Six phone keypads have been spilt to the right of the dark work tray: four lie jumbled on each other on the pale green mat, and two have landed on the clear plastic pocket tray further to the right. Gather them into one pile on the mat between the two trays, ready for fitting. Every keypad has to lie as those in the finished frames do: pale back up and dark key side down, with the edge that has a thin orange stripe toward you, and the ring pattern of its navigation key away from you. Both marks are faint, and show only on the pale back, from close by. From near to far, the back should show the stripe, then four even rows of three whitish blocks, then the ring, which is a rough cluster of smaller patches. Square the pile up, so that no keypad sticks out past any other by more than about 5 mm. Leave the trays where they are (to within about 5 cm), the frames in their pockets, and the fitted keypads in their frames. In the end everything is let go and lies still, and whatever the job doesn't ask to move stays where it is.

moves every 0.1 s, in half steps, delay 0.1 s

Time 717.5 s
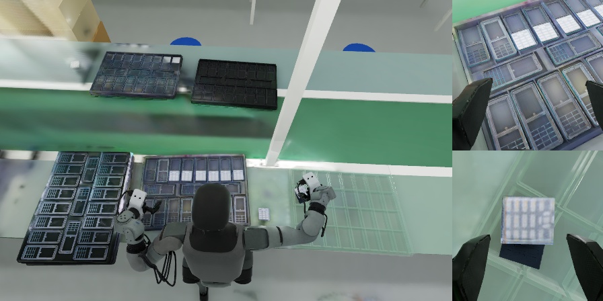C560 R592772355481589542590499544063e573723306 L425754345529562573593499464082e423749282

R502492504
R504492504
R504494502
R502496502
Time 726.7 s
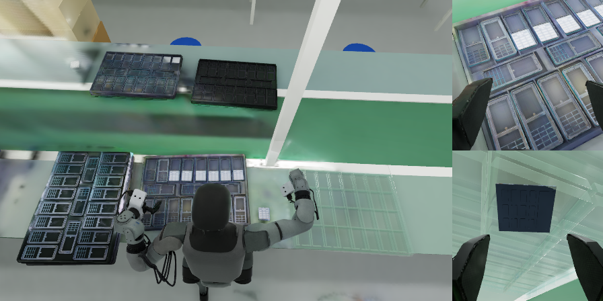C560 R593771358537593493477516596063e570722315 L425754345529562573593499464082e423749282

R504496504
R504494504
R504494506
R504494504
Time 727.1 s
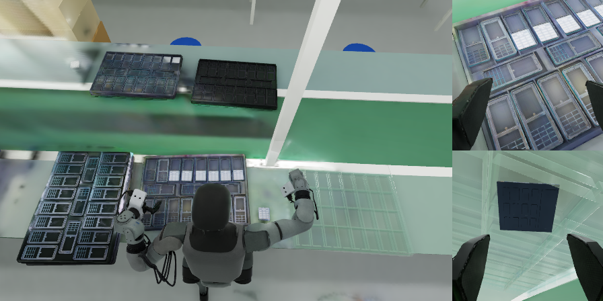C560 R593772358538592493477516596063e570723316 L425754345529562573593499464082e423749282

R504496502
hold
hold
R496518496504500504500
R489536493506502505500
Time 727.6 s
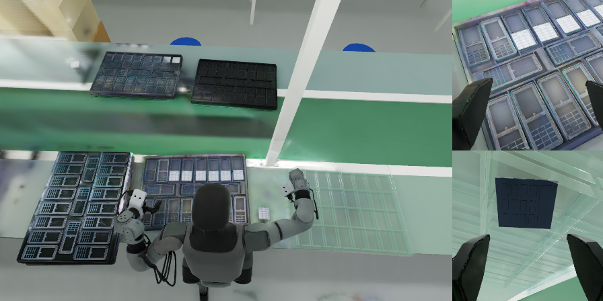C560 R594771358539592494477516596063e570723316 L425754345529562573593499464082e423749282

R491544493506502505500
R492540501508502505500
R496532502506500503500
R502524500
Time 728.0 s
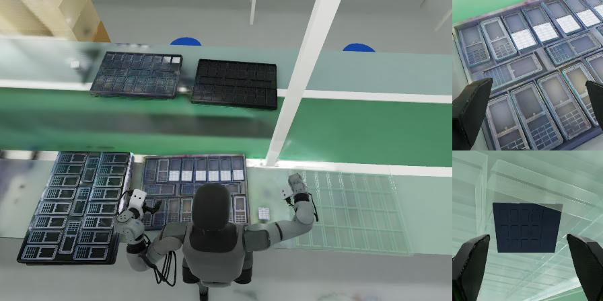C560 R593778356536593496478512597063e570725314 L425754345529562573593499464082e423749282

R502512500
R502508496
R500506496
R500504496
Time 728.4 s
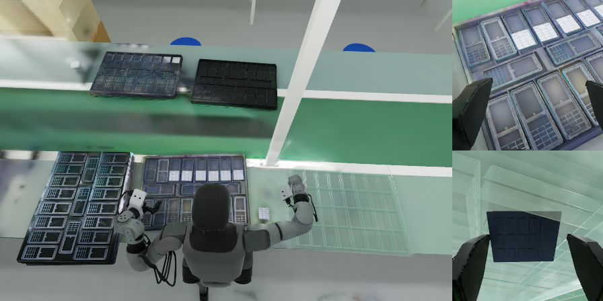C560 R593780357536593498478511597063e570726314 L425754345529562573593499464082e423749282

hold
R500504498
hold
hold
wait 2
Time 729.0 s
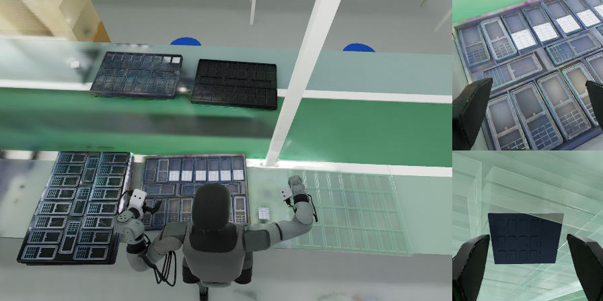C560 R593780356536593497478511597063e570726314 L425754345529562573593499464082e423749282

R498500500498500500482
R500500500498500500482
R500500500500500500490
R500498500500500500495
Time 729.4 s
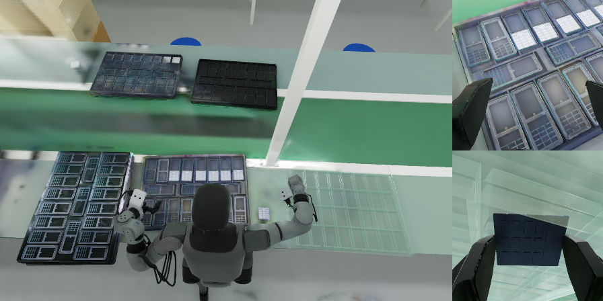C560 R593781356535593497477511597051e570726314 L425754345529562573593499464082e423749282

R500498500500500500495
R502498500500502500495
R502500500500502500505
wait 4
R494478501 L514500503498504494500
R490458501 L531502505495508490500
R470442501500512520500 L561504509490514481500
R452442502499526540500 L579506511486520475500
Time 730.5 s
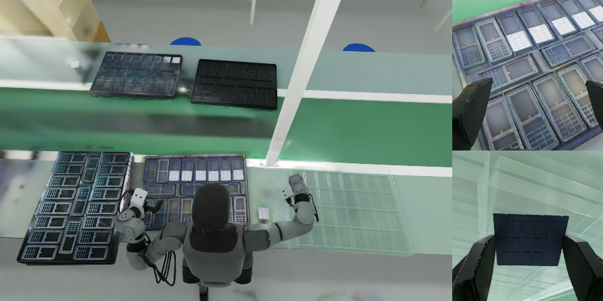C560 R593776356536593496480512597051e570724314 L429753346533561572592496461082e422749284

R440456499499538558500 L597506512481524469500
R440468497498544566500 L605510511479526466500
R440476497496548571500 L621506508478530458495
R438478499498548570500e492470521 L627500509480532455495
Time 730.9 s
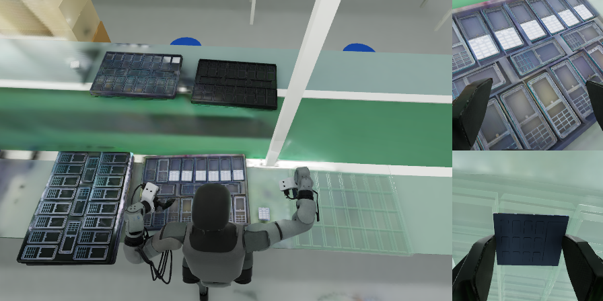C560 R584769356503599490498510600051e570721316 L443755349550562561585479452081e419746289

R441480493494548571500 L625500508478534456495
R441488487490550571500 L619504506479532460500e484478527
R441488489492550571500 L615504510479528460500e484476529
R447486486490552569500 L614502515481526459500
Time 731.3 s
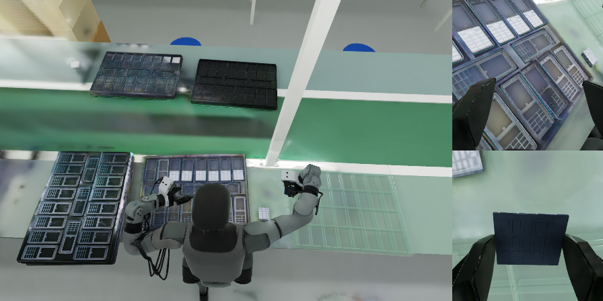C560 R574766356460592494521516597051e568716319 L464756350573554543568455442076e417745297

R447484490492552569500 L612500517480526457500
R446480497492552571500 L610504515479528462500
R446480499494550573500 L609510511477528464500
R446478503494548573500 L607512511475526464500
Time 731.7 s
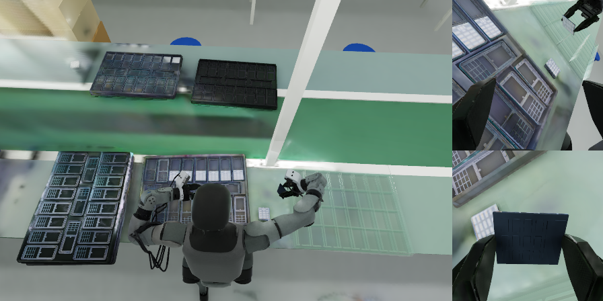C560 R565764354428569508540532586051e569715318 L484754353589538525545436438076e419747307

R446474506496548571500 L605516511475526466500
R447468510498550570500 L605512513479528468500
R447468512498552570500 L603512513481528467500
R445468513498552570500 L603512513481528467500
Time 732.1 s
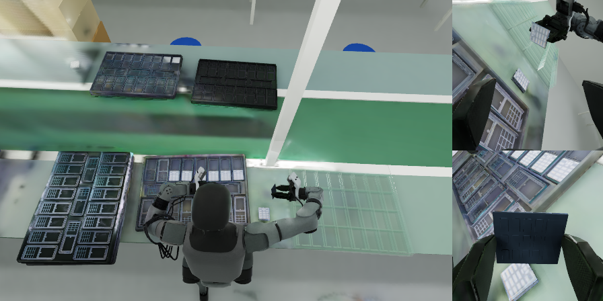C560 R555762352411536529545554571051e571717312 L504755355598519506519421442076e430754320

R447468512500552570500 L602512516481526467500
R449462514502550568500 L602510516483526469500
R448448526507548566500 L592510516486524473500
R449438534513546563500 L581508513488522475500
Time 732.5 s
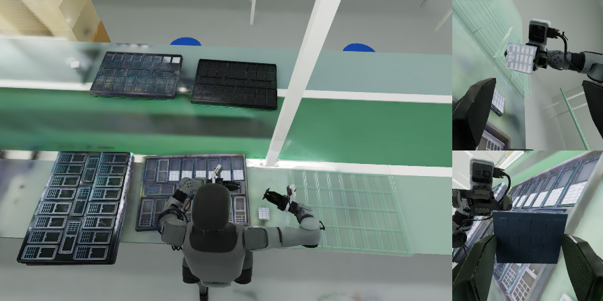C560 R545763349418504557539577551051e573723301 L522756357599498489493413452076e445756329

R462446529512536549500 L557506511493516483500
R476458520509526533500 L541502507495510486500
R489474511505514516500 L522496502499506492500
R494488502503506508500 L512490501503504494500
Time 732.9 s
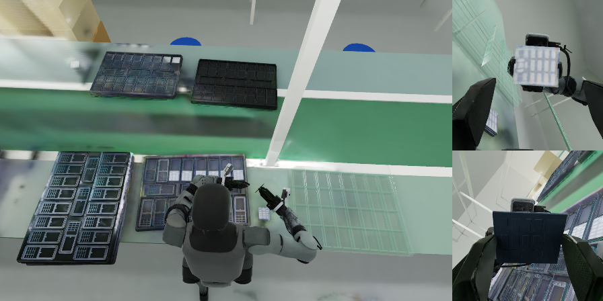C560 R538756353434480572527584548051e571732291 L531758358598487483481411459076e455754335

R500494502 L508484499506504496500
L508482499506504498500
L508482499506502498500
L508482497506502498500
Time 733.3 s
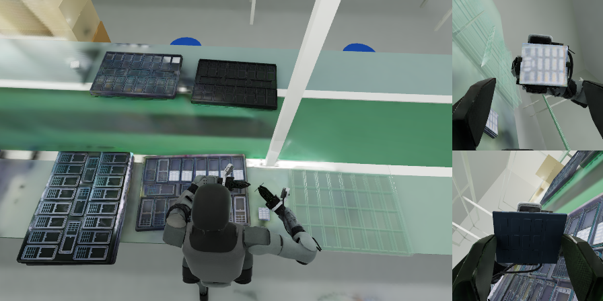C560 R537755354435479573527583548051e571733290 L531758359598487482480411459076e456753335

L506486498
L504488500
L502492500
L500496500
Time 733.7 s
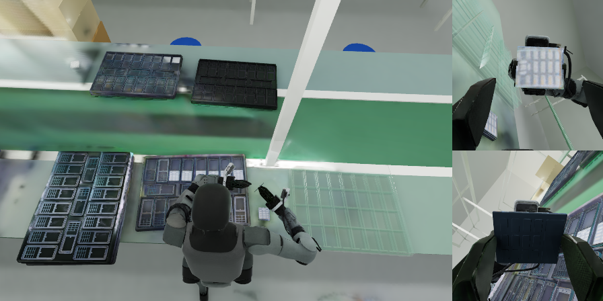C560 R537755353435478573526584548051e571733290 L532757359597487481480412457076e456753335

hold
hold
hold
L515500489
L528502478
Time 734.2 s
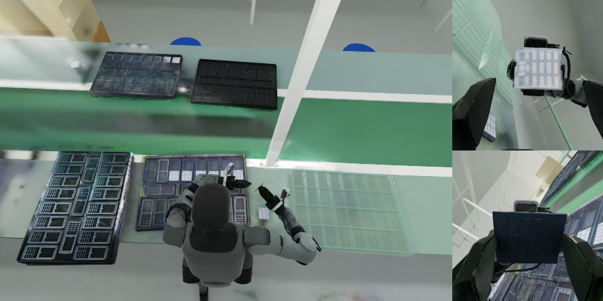C560 R537755353436478573526584548051e571733290 L532756358597486481479412457076e457753335

L536502471500498500500
L534502473
L521500484
L509500493
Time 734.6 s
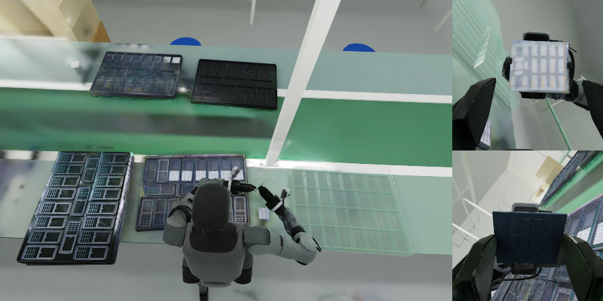C560 R537755353436478573526584548051e571733290 L538757354597486482479412457076e459756333

hold
hold
hold
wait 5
L500500500502498500464
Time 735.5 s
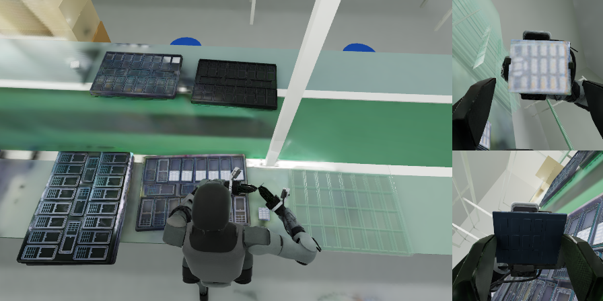C560 R537755353436478573526584548051e571733290 L538757354597486482480412457076e459756332

L500500500500498500464
L500500500500500500478
L500498500500502498490
L500498500500500498490
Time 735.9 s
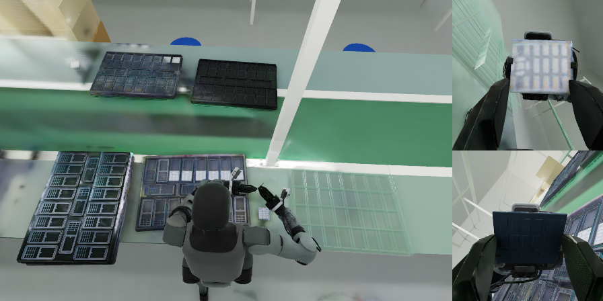C560 R537755353436478573526584548051e571733290 L538757354598487483481412456051e459756332

L500498498500500498490
hold
hold
hold
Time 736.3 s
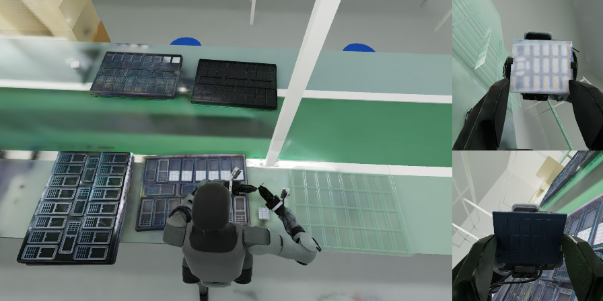C560 R537755353436478573526584548051e571733290 L538757354598487483480412457051e459756332

hold
R500500500500500500518
R500500500500500500518
R500502500500500498511
L500506504
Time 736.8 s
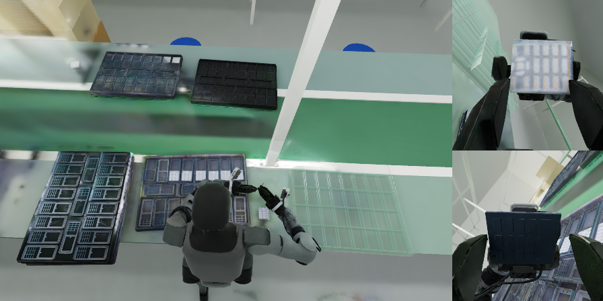C560 R537755353436478573526584548067e571733290 L538756353597485482478413457051e459756332

L500506504
L500504504
R515504485
R528508470
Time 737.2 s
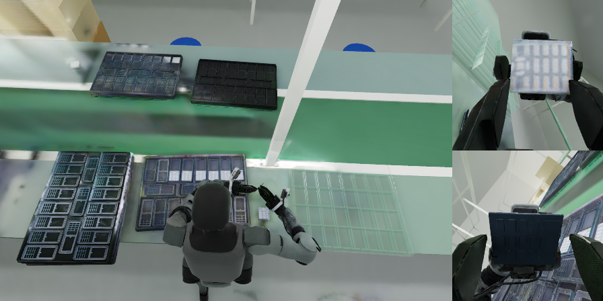C560 R537756353436478574527584548068e571732290 L538757353597485483479412457051e459756332

R548512470498490478500
R558512479498480456500e508468501
R558514497497472436500e509464517 L492504501511502509490
R549514508494472432500 L484508501521504516490
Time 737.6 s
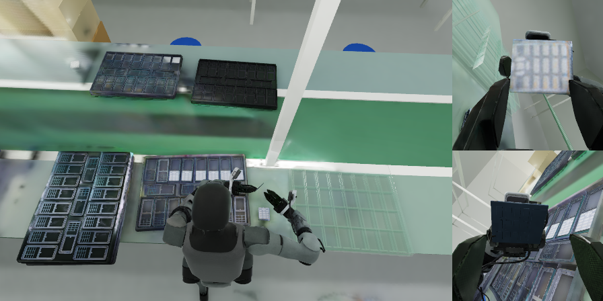C560 R546758349428491569537579549068e572727290 L538757354598486483480412457051e459756332

R546512518494470426500 L485522485541510531490
R546514518494470426500 L489534469552512540490
R546520516492470426500 L492540456560516547490
R549526514490472425500 L492542456562516549490
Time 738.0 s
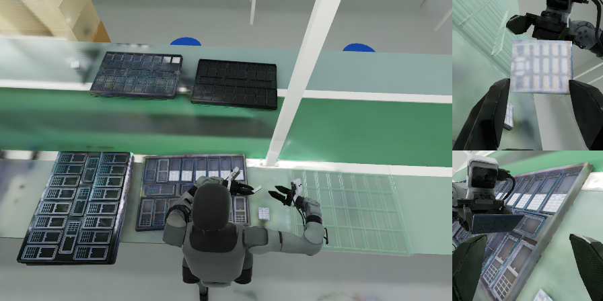C560 R553758353419525553557559558068e574721296 L535762351597509478493422438051e455754334

R551528512488472425500 L493546458564516549490
R555528511488472423500 L491548461564514549490
R557528511488474423500 L489550461564514549490
R559528511488474423500 L487552463564512551490
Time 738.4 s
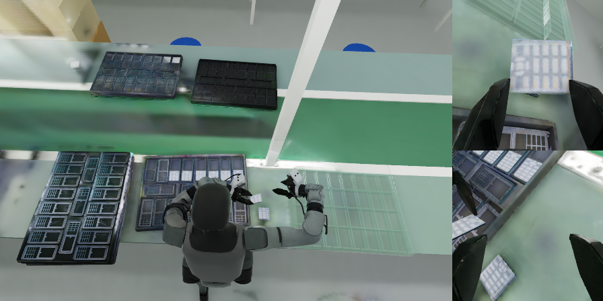C560 R561760357430561537565533569068e573717304 L534771345587545479504451413051e453752336

R559526511490474425500 L487552465562512549490
R559526511490474425500 L487550467560512547490
R549520506491480441500 L486540477547508538490
R535514505492486454500 L485532489537504529490
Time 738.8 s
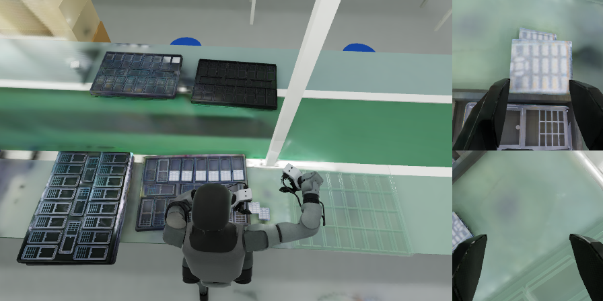C560 R569762361457587525562508578068e572716310 L531779339570571494505486401051e457751337

R520508500496494476500 L490520499519502516490
R510502501499498488500 L494510502509500507490
R506496501 L497504506
R506494503 L499502506
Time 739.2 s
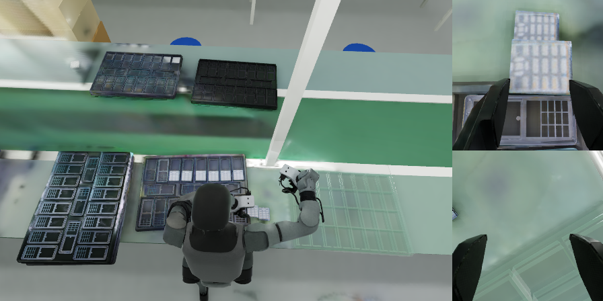C560 R572764361468593520558502582068e571716311 L530782338563578500503498400051e460751337

R506494503 L498502504
R504494504 L498502504
R502494504 L498502504
R502496502
hold
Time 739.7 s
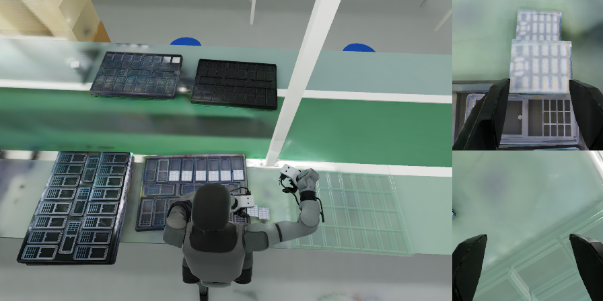C560 R572764361469593521558501581068e571716311 L530782338562578501503499400051e460751337

hold
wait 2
L520504498
L540508497502502500490
L562514495
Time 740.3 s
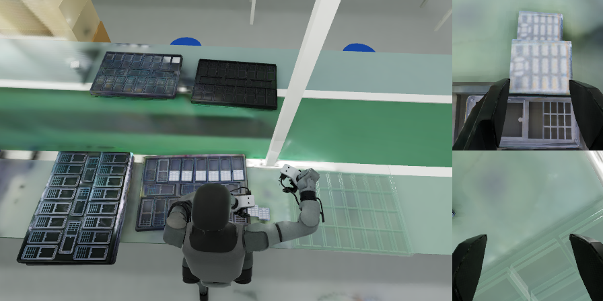C560 R572763361469593521558501581068e571715311 L531783338563578501504498400051e461751337

L570518496
L560526497500502502490
L546532500
L524530502
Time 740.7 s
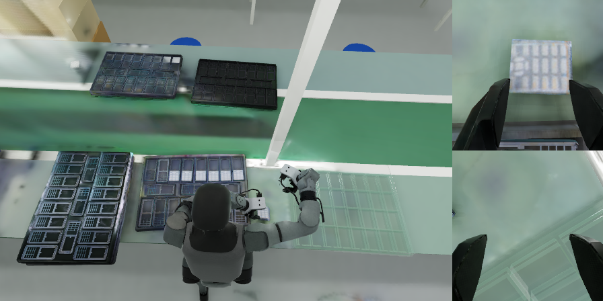C560 R572763361469593521558501581068e571715311 L542786337562578501503499400051e470749336

L512520499
L502510500
L502504498
hold
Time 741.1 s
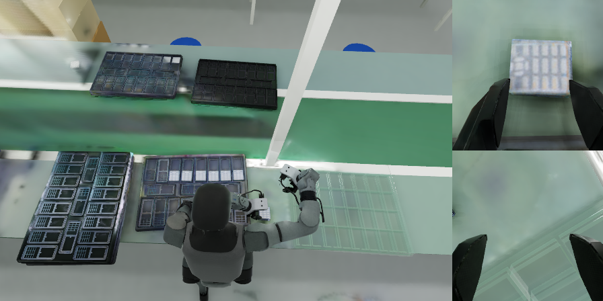C560 R572763361470593521558501581068e571715311 L544789338562578502503499400051e472749335

hold
hold
hold
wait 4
L500498500500500500514
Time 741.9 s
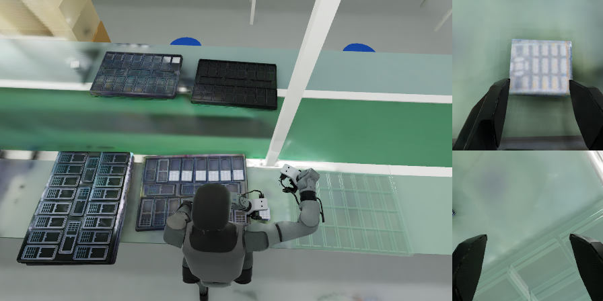C560 R572763361470593521558501581068e571715311 L544789338562579501503499400051e472749335

L500500500500500500513
L500500500500500500509
hold
hold
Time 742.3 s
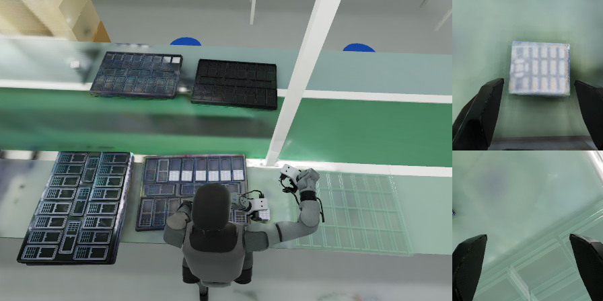C560 R572763361470593521558501581068e571715311 L544789338562579501503499400062e472749335

hold
L494482501
L490462501
L465442511501496492500
L442434521501490484500
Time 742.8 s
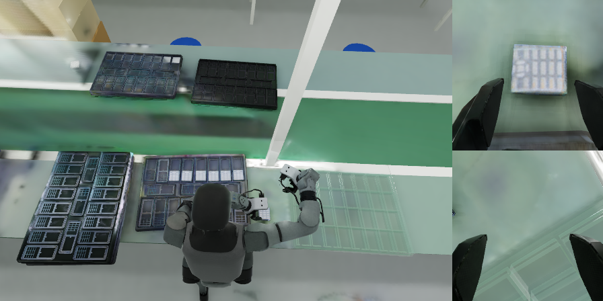C560 R572763361470593521558501581068e571715311 L543785338562578502503500400062e470749336

L420434533504482474500
L414434533503482468500
L409436540507480465506
L411434540507480463506
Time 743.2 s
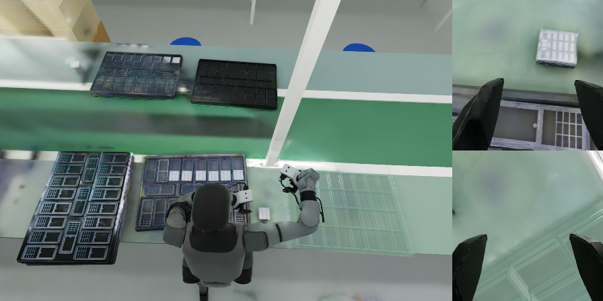C560 R572763361470593521558501581068e571715311 L529776345571569511515501401063e455752335

L413432537507480461505
L415430539507480459500
L417434541507480463500
L425436540509482465500
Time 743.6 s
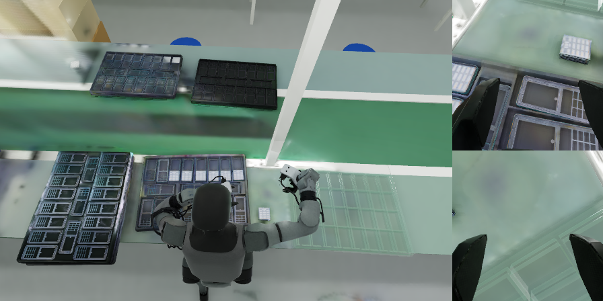C560 R572763361470593521558501581068e571715311 L513766352582553523528499404069e436753328

L445448533508486473500
L458462526508490481500
L477478516505494490500
L487492509
